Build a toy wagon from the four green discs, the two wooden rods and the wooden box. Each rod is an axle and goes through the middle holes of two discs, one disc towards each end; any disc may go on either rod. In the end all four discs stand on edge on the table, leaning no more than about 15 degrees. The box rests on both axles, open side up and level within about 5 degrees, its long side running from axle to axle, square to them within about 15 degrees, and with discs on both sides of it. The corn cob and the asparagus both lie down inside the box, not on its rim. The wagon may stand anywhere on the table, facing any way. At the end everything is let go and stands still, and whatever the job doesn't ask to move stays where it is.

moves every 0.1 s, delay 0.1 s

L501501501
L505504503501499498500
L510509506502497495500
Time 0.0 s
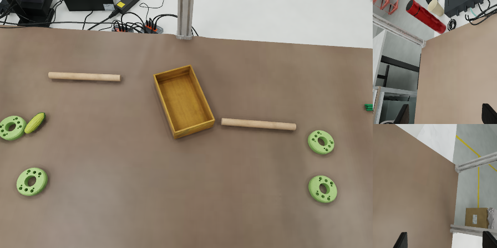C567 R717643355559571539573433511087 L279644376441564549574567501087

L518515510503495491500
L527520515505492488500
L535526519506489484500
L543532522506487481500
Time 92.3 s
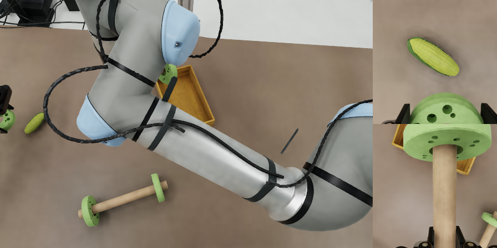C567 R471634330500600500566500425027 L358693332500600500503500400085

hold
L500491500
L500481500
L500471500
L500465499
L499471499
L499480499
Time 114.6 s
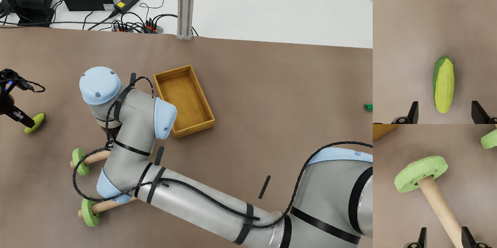C567 R458680312491600496478495403045 L370694333500600500586500449067

R534497513491546506500
R534496512490546506500
R534495510490544506500
R533494509489543505500
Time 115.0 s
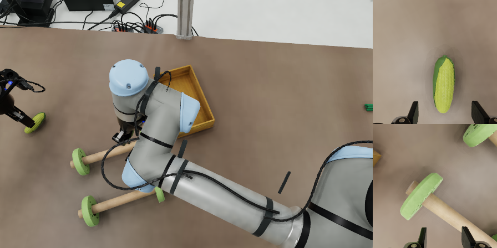C567 R466680315484599494444486418045 L370694333500600500586500449067

R532493508489540505500
R531493507489538504500
R528492506490534504500
R525492504491530503500
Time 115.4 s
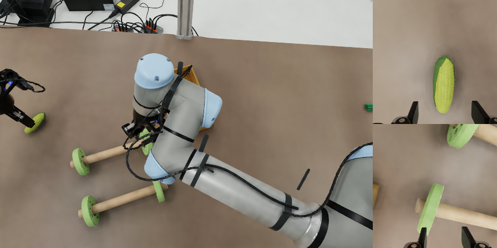C567 R474679317478597492421477444045 L370694333500600500586500449067

R521493503492526503500
R517494502494521502500
R512495502495515502500
R508496501497509501500
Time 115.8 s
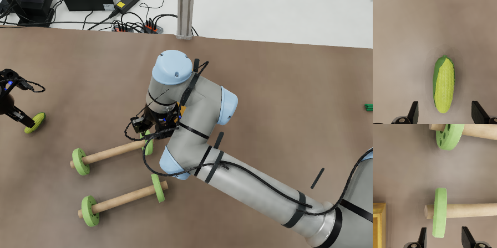C567 R479677318473596491411472464045 L370694333500600500586500449067

R504497501498505501500
R502497500
R501498500
R500498500
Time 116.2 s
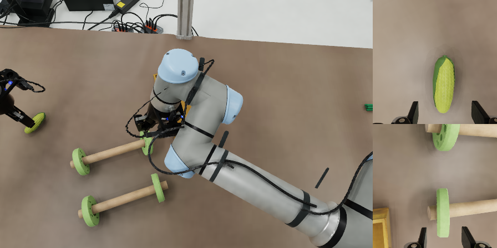C567 R481677318472596491409471470045 L370694333500600500586500449067

hold
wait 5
R498505500
R497510499
R495514498
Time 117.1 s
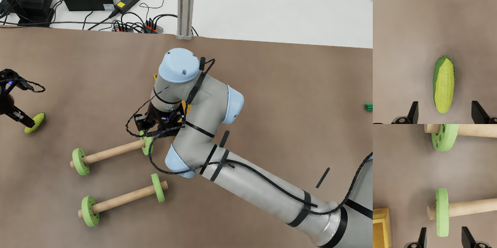C567 R481676318472595491409470471045 L370694333500600500586500449067

R495519497
R495516497
R494515497
R494515497
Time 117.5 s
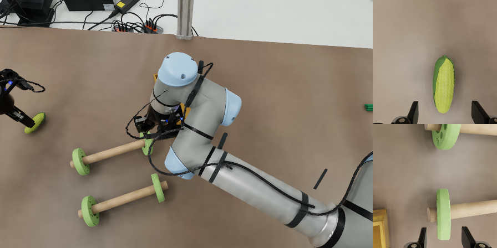C567 R480680318472595491409470471045 L370694333500600500586500449067

R494514497
R494514497
R495513498
R495513498
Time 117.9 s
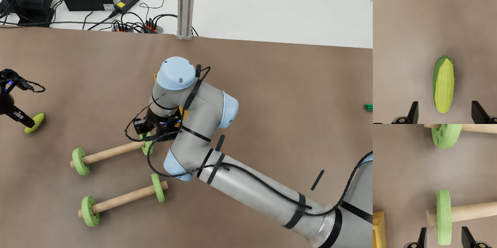C567 R479683318472595491409470471045 L370694333500600500586500449067

R496511498
R496510498
R496510498
R496509498
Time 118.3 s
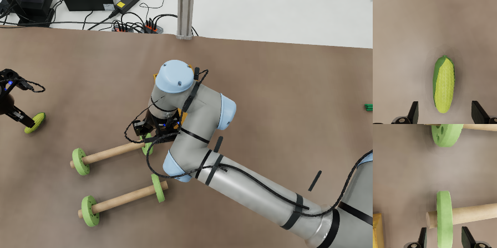C567 R478685318472595491409470471045 L370694333500600500586500449067

R496509498
R496509498
R496508498
R496507498
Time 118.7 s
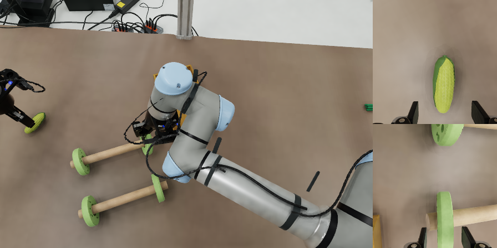C567 R478687317472595491409470471045 L370694333500600500586500449067

R497506498
R497506498
R497506498
R497506498
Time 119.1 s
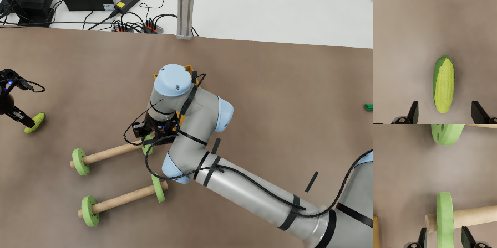C567 R477688317472595491409470471045 L370694333500600500586500449067

R497506498
R497505498
R497505498
R497505499
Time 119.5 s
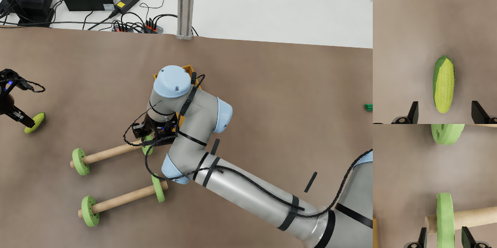C567 R477689317472595491409470471045 L370694333500600500586500449067

R497505499
R498504499
R498504499
R498504498
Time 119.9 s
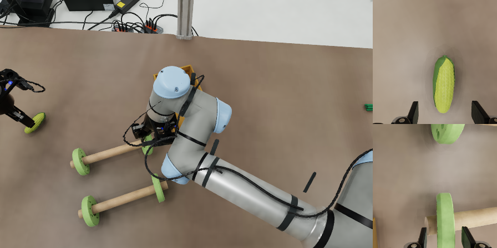C567 R477690317472595491409470471045 L370694333500600500586500449067

R498503498500500500460
R498502498500500500460
R498502498500500500460
R499502499
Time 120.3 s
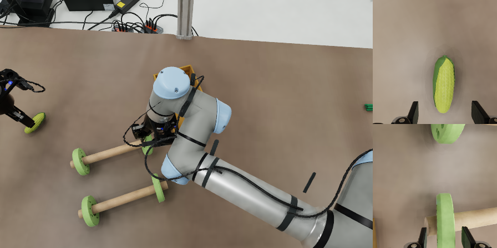C567 R476690317472595491409470471039 L370694333500600500586500449067

R499501499500500500474
R499501499500500500486
R500501499500500499486
R500501499500500499486
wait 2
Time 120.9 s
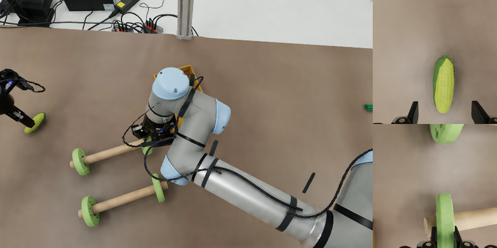C567 R476690317472595491409470471021 L370694333500600500586500449067

hold
R500500499501500497490
R499500498502500493490
R497500498504500488490
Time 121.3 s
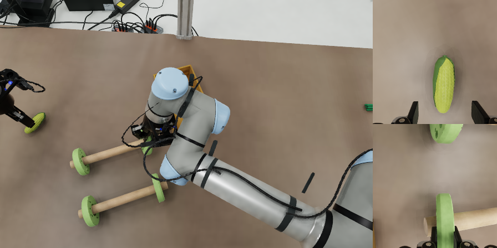C567 R476690317472596491409471471021 L370694333500600500586500449067

R496499497505500483490
R495499497506499480490
R495500497506499479490
R496500497506499481490
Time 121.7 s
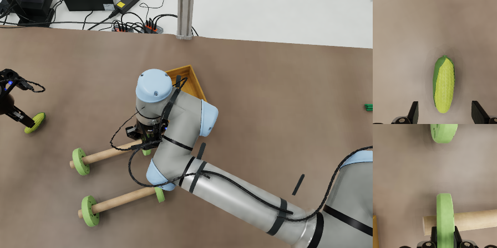C567 R474690316484599495406483470021 L370694333500600500586500449067

R497501498505500484490
R499501498503500488490
R501502499502500493490
R502502499501500496525
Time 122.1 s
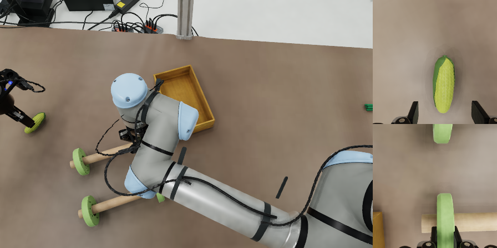C567 R473690316497600499405497469021 L370694333500600500586500449067

R502502499500500498525
R502502500500500498525
R502502500500500499525
R501500500500500499516
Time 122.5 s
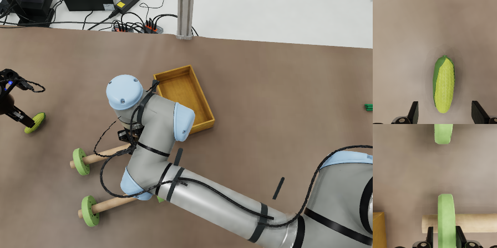C567 R473690316500600500405500469036 L370694333500600500586500449067

hold
R500493500
R500488500
R500478500
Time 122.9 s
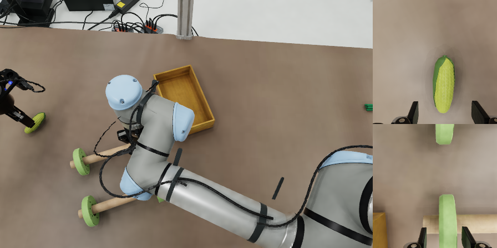C567 R474690316501600500405501469045 L370694333500600500586500449067

R499468500
R501464505
R502463509
R504468512
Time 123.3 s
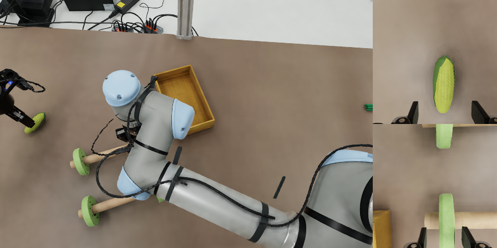C567 R474685316501600500405501469045 L370694333500600500586500449067

R505473514
R504480511
R503486508
R501491505
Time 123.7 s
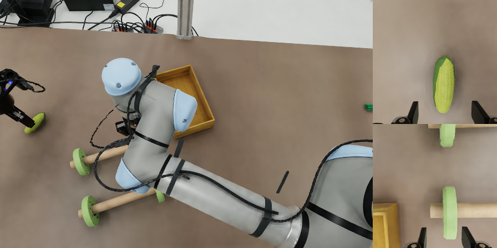C567 R475679318501600500405501469045 L370694333500600500586500449067

R500494503
R499495502
R499496502
R499497502
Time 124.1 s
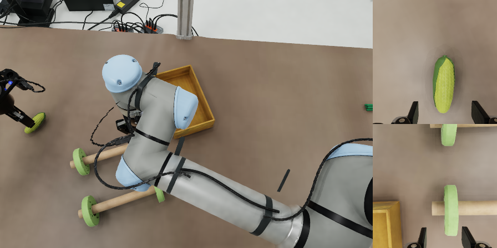C567 R475678319501600500405501469045 L370694333500600500586500449067

R500498501
hold
hold
hold
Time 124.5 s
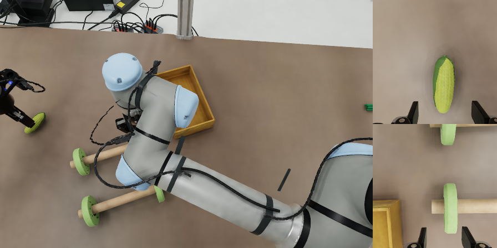C567 R475677319501600500405500469045 L370694333500600500586500449067

hold
hold
hold
R501502500
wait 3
R504505508
R513514529
R526524556
R540530580500499500500
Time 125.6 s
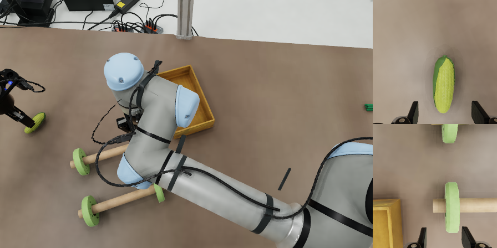C567 R476678321501600500405501469045 L370694333500600500586500449067

R548531590
R545525580
R534517557
R521509536
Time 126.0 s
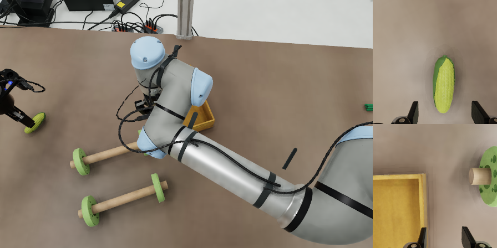C567 R487686340501600500405501469045 L370694333500600500586500449067

R510503519
R504500510
R500498505
R499497503
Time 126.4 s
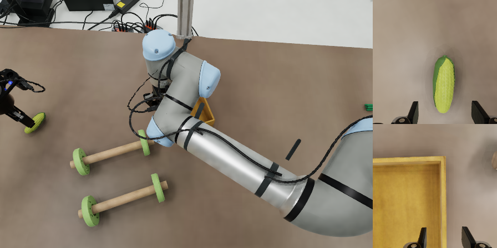C567 R491688346501600500405501468045 L370694333500600500586500449067

R498497502
R498497501
R499498500
hold
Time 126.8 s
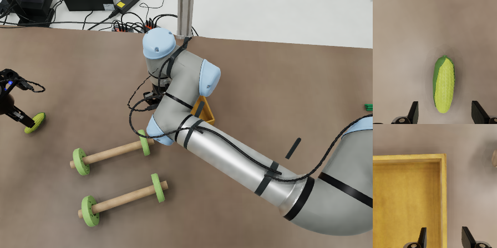C567 R491688347500600500405500468045 L370694333500600500586500449067

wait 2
R498502503
R496504508
R495506512
R494509515
R494511515
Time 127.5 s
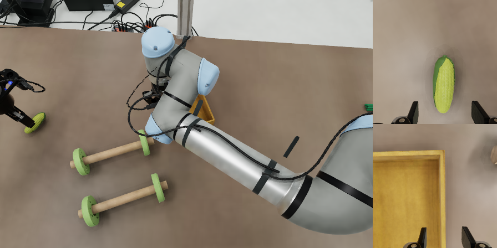C567 R490688348500600500405500468045 L370694333500600500586500449067

R495513515
R496515512
R497517509
R498519506
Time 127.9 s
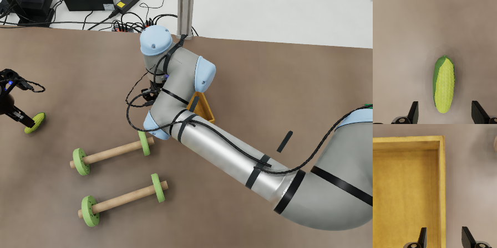C567 R489691352500600500405500468045 L370694333500600500586500449067

R499520503
R499520501
R499520499
R499517499
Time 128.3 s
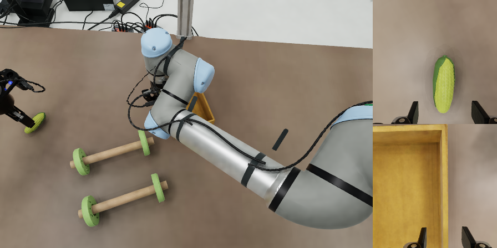C567 R489695353500600500405500468045 L370694333500600500586500449067

R500514499
R500511499
R500508498
R499506498500499500460
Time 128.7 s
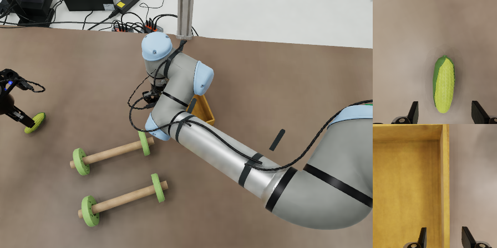C567 R489698353500600500405500468045 L370694333500600500586500449067

R499504498500499500460
R499503498500499500460
R499503498
R499502498500500500468
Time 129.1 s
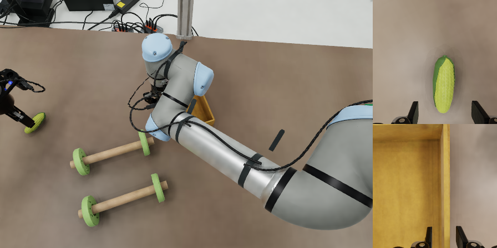C567 R489699353500600500405500468025 L370694333500600500586500449067

R500501499500500500482
R500499499500500500493
R500499499500500500493
R500492499500500500493
R500486499
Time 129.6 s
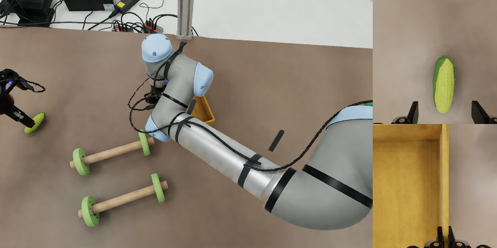C567 R488699353500600500405500467007 L370694333500600500586500449067

R493469489
R486455479
R477445466
R470441455
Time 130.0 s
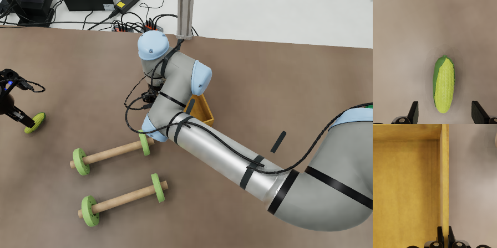C567 R486693351500600500406500467007 L370694333500600500586500449067

R464441446
R461442441
R470456454
R470457452
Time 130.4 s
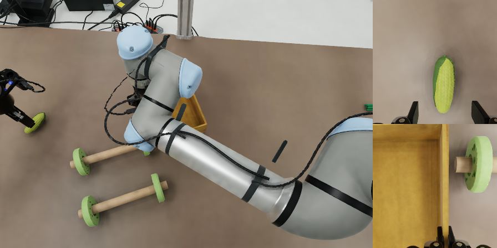C567 R477679339500600500406500467007 L370694333500600500586500449067

R468457451
R465453446
R460449442
R467458454
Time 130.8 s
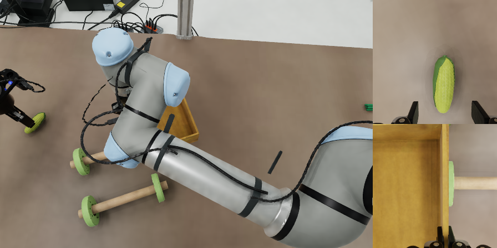C567 R470669327501600500406501467007 L370694333500600500586500449067

R466457453
R465456451
R468460456
R472465461
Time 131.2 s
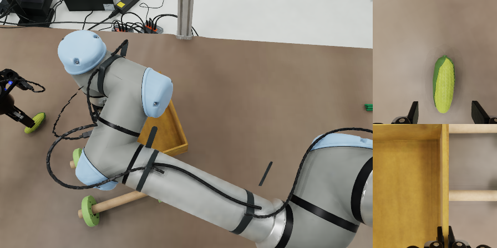C567 R461659316501600500406501467007 L370694333500600500586500449067

R481475473
R488483484
R494490491
R497493496
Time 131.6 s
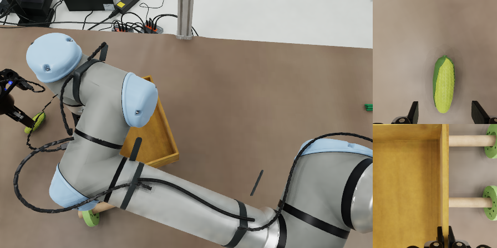C567 R456653308501600500406501467007 L370694333500600500586500449067

R498495498
R499496499
R499497500
R500498500
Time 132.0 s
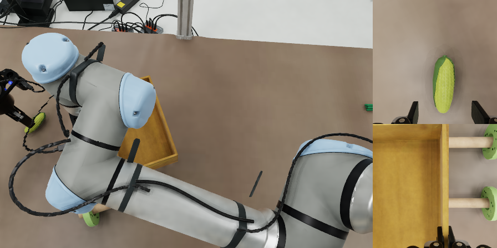C567 R455652308501600500405500467007 L370694333500600500586500449067

hold
hold
hold
hold
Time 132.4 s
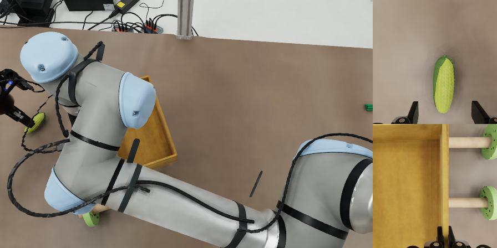C567 R455651307500600500405500467007 L370694333500600500586500449067

hold
R480527477
R445574428
R446573429
R436586408
R453563430
R468543450
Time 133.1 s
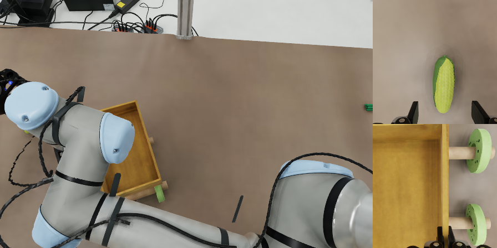C567 R443667292500600500405500467007 L370694333500600500586500449067

R482525470
R491513484
R495507492
R497504496
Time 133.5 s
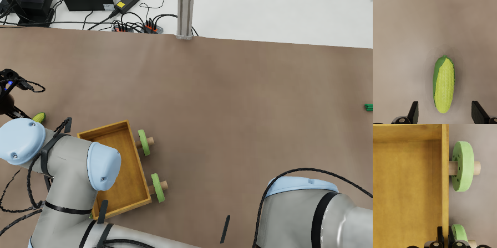C567 R437675283500600500405500467007 L370694333500600500586500449067

R499502498
hold
hold
hold
